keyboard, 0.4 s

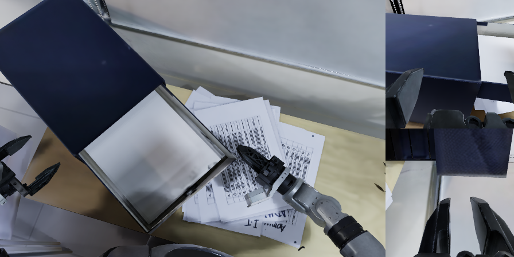R 110 731 188, -77 1 64, 0 -100 1, 19. L -302 643 160, 64 27 72, 75 -1 -66, 81. Camera 957, 0 95 31, 100 0 0

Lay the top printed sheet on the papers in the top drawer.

R> d6 f15 w4 k4 e2 l3 x1
